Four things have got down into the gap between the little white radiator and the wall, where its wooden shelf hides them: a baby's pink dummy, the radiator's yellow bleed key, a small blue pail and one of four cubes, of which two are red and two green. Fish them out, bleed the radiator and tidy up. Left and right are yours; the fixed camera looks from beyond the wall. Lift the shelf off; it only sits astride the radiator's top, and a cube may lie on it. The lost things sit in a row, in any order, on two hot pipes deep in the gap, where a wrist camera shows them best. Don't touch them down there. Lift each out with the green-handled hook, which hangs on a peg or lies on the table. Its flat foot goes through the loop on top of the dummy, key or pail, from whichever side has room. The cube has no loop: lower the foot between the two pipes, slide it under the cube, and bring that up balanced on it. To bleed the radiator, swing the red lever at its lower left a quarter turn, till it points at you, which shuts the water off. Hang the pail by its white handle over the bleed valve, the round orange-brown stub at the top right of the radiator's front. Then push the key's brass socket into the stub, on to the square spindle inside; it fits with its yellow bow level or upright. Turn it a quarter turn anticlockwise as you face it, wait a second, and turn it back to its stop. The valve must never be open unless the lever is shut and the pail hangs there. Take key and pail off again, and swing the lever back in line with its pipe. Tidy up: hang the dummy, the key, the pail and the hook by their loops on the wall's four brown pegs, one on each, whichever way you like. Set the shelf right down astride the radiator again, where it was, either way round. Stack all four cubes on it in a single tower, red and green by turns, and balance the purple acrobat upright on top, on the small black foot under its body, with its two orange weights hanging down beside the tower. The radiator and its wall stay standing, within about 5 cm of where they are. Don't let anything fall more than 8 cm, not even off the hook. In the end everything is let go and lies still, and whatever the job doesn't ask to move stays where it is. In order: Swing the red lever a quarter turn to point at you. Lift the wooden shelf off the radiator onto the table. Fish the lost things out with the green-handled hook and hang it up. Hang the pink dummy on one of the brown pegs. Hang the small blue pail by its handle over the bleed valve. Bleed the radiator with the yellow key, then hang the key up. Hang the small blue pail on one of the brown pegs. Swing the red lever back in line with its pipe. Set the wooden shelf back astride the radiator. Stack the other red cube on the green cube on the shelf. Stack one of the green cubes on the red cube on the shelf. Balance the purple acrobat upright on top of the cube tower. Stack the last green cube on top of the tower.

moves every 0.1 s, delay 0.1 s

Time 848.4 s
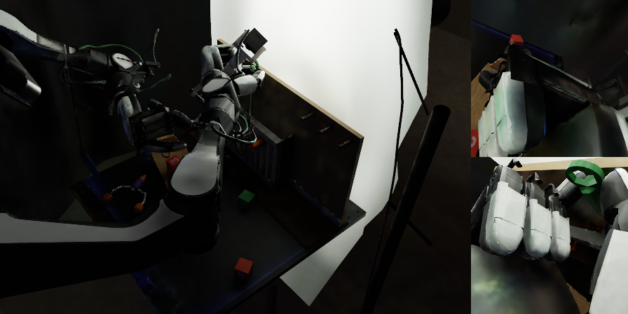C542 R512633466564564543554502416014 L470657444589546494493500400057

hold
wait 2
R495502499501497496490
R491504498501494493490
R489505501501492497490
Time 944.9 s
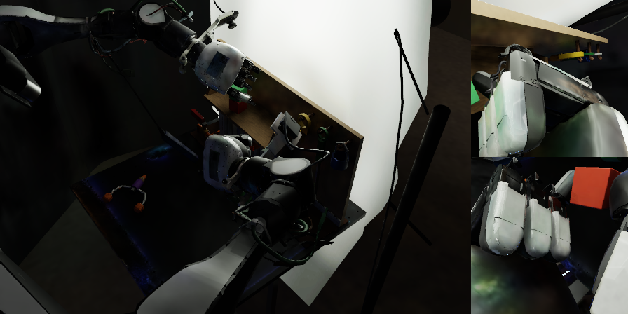C542 R509648403524590536583500444028 L501642462529590532576499435040

L500500500500500500505
L500500500500500500505
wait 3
L494488496
L488476492
L483474490499500499500
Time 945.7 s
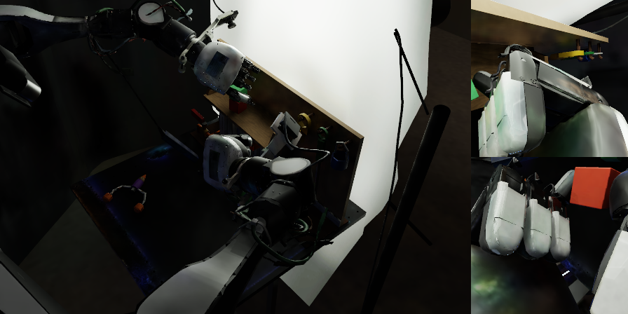C542 R509648403524590536583500444028 L499640461528591532576500435042

L480480492498500500500
L474501495495498503505
L470516496493496505505
L468525497491495507505
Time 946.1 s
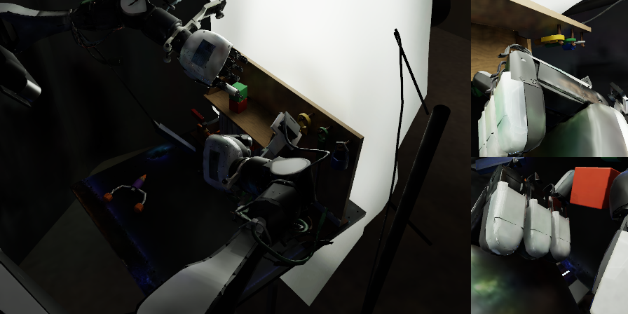C542 R509648403524590536583500444028 L492635456526593527577497436043

L478517501495497505505
R495495514500502500490 L479515501495497504506
R491490527 L475518497492496505506
R485485537501501500490 L469523495490495507505
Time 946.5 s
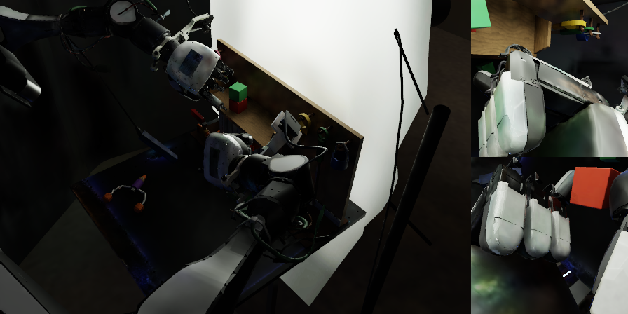C542 R509647405524591534582500442028 L483642454518597519579497439045

R487490526 L478516500494497505500
R489490527 L479515501495497504506
R490490530500501499490 L475518497493496505506
R489486537501502499490 L469523495491495506505
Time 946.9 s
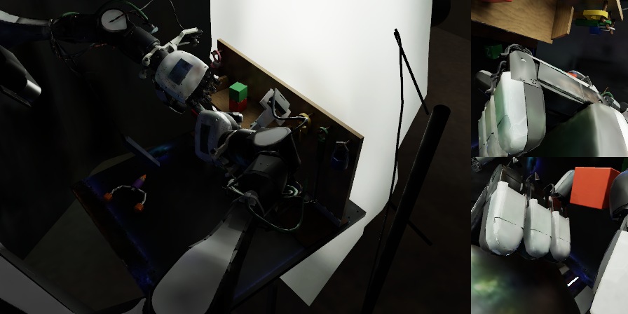C542 R505643417525591533580500440028 L474650452510599508582497443047

R485485539502501499490 L467524496491495507506
R485486539501501499490 L467524498491495507506
R485486539500501500490 L468524498491495507505
R490490526 L478515500494496505500
